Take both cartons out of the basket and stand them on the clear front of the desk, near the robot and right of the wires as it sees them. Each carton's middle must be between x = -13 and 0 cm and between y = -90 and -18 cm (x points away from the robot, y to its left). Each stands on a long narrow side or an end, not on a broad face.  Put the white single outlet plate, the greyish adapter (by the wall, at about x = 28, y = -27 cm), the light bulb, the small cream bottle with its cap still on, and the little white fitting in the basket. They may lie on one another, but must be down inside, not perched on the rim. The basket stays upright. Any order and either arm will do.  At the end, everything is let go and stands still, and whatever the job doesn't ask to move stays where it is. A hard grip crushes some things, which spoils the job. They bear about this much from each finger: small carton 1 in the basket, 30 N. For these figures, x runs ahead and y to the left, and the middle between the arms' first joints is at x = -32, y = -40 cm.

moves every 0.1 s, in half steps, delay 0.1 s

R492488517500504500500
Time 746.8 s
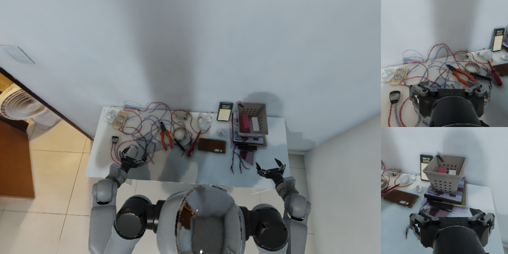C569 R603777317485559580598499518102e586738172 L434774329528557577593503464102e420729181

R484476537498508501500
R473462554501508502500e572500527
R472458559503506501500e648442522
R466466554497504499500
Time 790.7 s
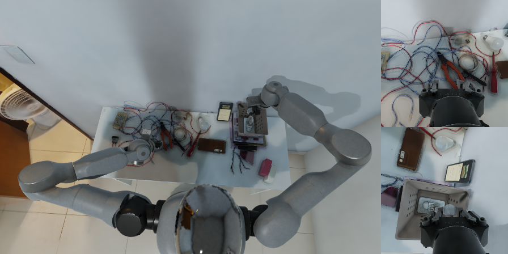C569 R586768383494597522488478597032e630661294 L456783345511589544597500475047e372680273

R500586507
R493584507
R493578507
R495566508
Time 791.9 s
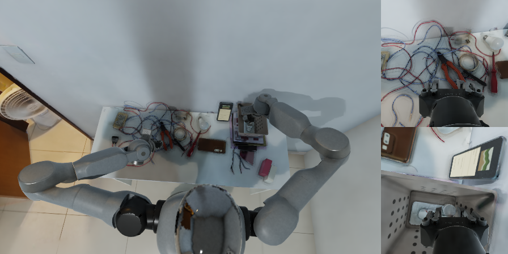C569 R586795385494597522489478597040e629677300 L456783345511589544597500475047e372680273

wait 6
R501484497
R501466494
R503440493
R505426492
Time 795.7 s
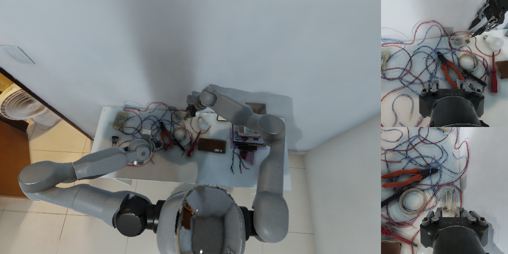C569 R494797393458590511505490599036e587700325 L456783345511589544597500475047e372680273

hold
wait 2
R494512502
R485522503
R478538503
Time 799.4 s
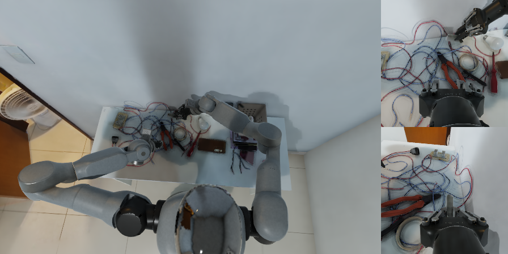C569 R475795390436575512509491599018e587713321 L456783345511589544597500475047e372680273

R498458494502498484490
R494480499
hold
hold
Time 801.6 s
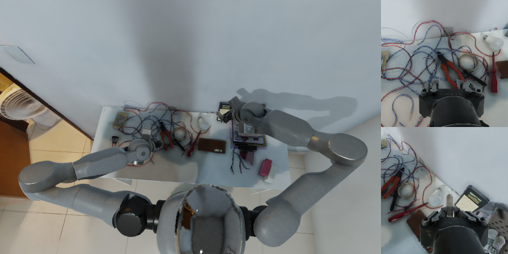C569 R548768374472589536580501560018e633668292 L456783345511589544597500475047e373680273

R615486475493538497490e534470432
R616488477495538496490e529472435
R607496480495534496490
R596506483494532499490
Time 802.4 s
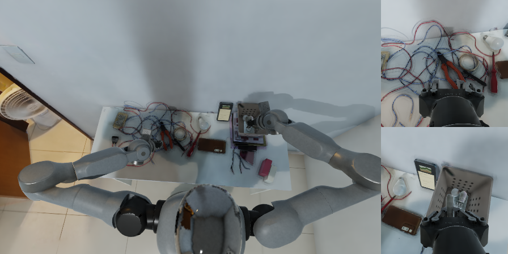C569 R585772367491593537598501521018e642664276 L456783345511589544597500475047e373680273

R501586509
R498586511
R494570513e477514549
R498558511e477510541
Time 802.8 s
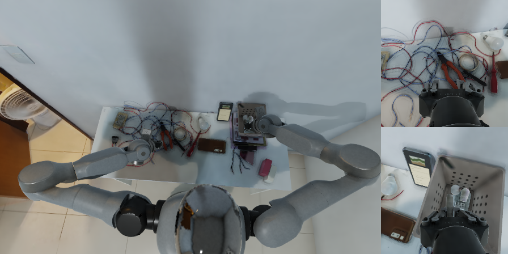C569 R585788369492593537598501519018e639667284 L456783345511589544597500475047e373680273

R499540510
R502530506
R499514506500502500514
R501504504500502500512
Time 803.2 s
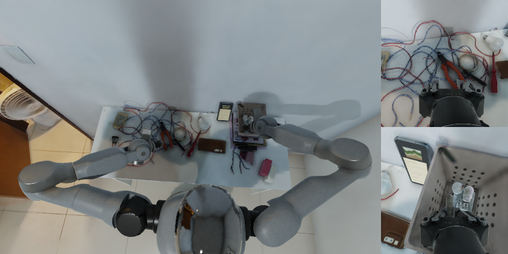C569 R585796370492593536598500519018e636668289 L456783345511589544597500475047e373680273

R499498506500500500509
R501498504
R499500503
hold
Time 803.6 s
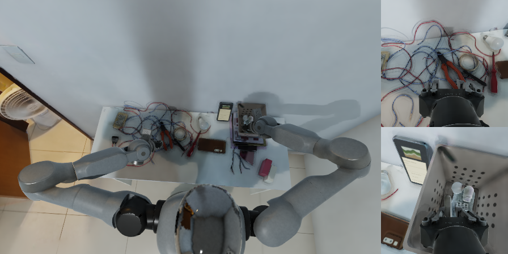C569 R585796371493593536598500519028e636668289 L456783345511589544597500475047e373680273

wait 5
R499482496
R502464492
R503440486
R504426481
R498412482
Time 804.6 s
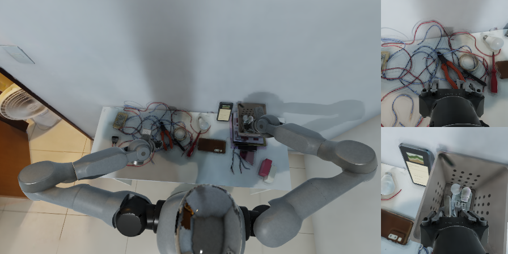C569 R585788369493593536598500519028e637665285 L456783345511589544597500475047e373680273

R494404480
R475414488e492444474
R457426492e478440495
R435454495499500498500
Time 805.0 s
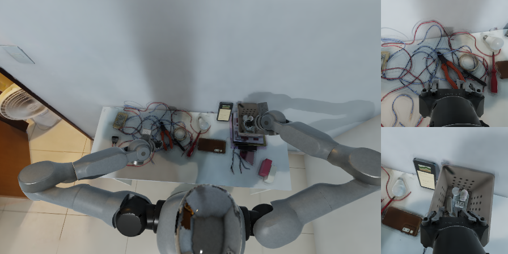C569 R582770366492593536598501518028e638657279 L456783345511589544597500475047e373680273

R416474500
R397496503499500498500
R390512503497502499500
R387526502497500499540
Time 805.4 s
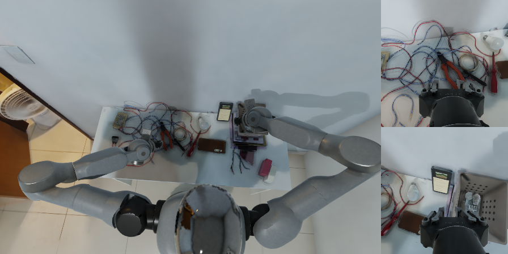C569 R565766367493593536599501516028e628650288 L456783345511589544597500475047e373680273

R391530505497500499540
R392540503497500499535e440544580
R395546507499502498517e446566578
R402556504497502502506
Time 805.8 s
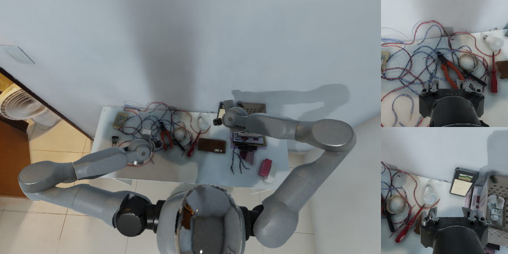C569 R544772368495593535599500515068e614653304 L456783345511589544597500475047e373680273

R412558508
R441558512e464576547
R456558512499502498500e479588538
R476556511
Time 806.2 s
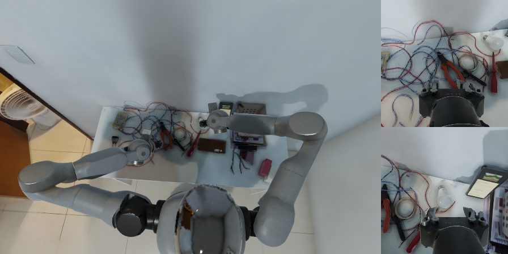C569 R529782370494594535599500515072e605664315 L456783345511589544597500475047e373680273

R484548513
R498526508e502538506
R501512502e507526500
hold
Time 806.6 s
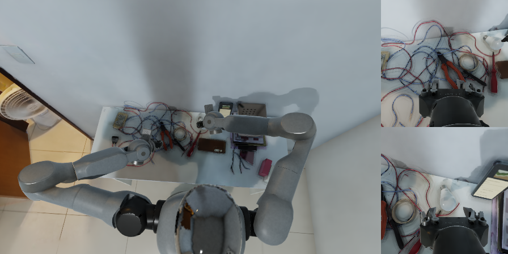C569 R526791372495594534599500514072e603675319 L456783345511589544597500475047e373680273

hold
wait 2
R501512504498498501500
R498522511500494500500
R498536516499494498500
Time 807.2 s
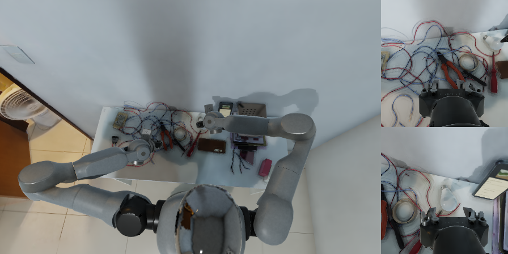C569 R525792373494594534599501515072e603678319 L456783345511589544597500475047e373680273

R495544515499494498500e497550507
R497546517e501558504
R496548512
R497540514
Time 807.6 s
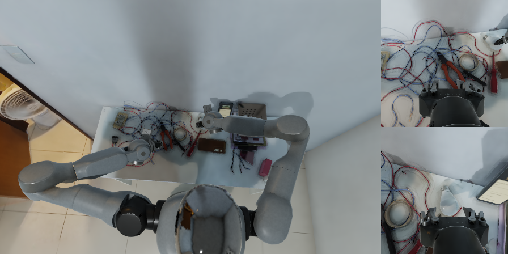C569 R525800376493594534598500519072e602686320 L456783345511589544597500475047e373680273

R496538512
R498528508
R499520506e500526500
R499510503500500500469e503520498
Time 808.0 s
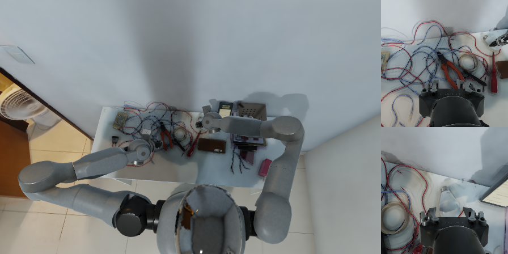C569 R524807379494594534598500519072e600690321 L456783345511589544597500475047e373680273

R499506498498502501469
R500500500500500500477
R500500500500500500486
R500500500500500500486
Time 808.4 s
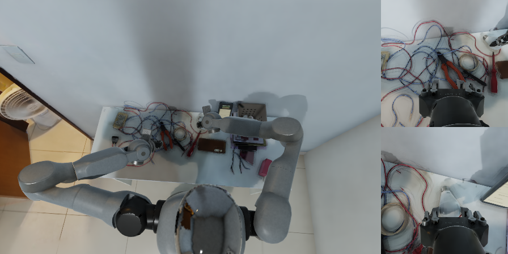C569 R524808379493594533598500518055e601692321 L456783345511589544597500475047e373680273

R500500500500500500486
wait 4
R502482492
R503462486
R512440485501502502490
R521430484501504502490
R538420485503508501490e555476471
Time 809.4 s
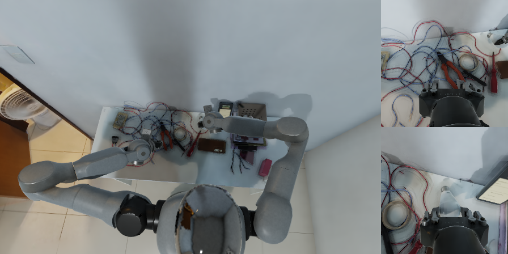C569 R526800376494594533599500517055e605688319 L456783345511589544597500475047e373680273

R548414485503512501490e562480464
R559412485503514501490
R569410488503516501490
R577410490504518499490
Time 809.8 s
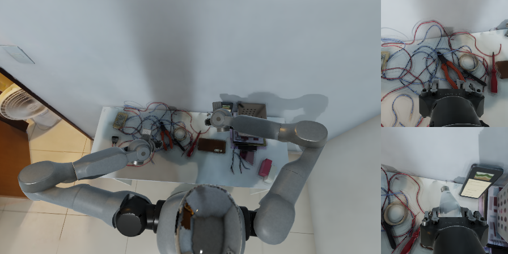C569 R537784373498594535600500508055e616682311 L456783345511589544597500475047e373680273

R579412493504518499490e565488443
R583424491504520499490e564502441
R589438490504522502490
R597456487504524499490
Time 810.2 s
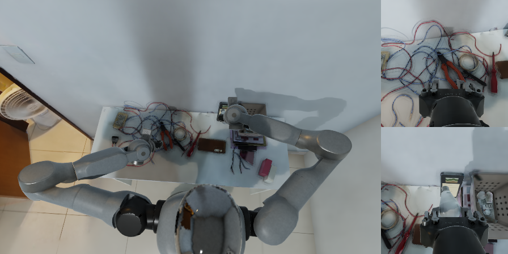C569 R555768371504593537600499494055e629678300 L456783345511589544597500475047e373680273

R606464490506526498490
R608482487504524499490
R611494487504526499490
R596514490503522498490e537526443
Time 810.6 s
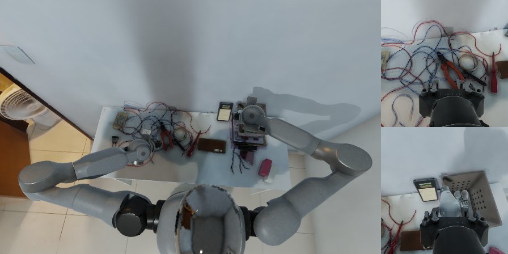C569 R576762369511592539597499477055e639678287 L456783345511589544597500475047e373680273

R579528493502518499490e526530456
R555552497500512500490
R541564504503510501490
R523580506
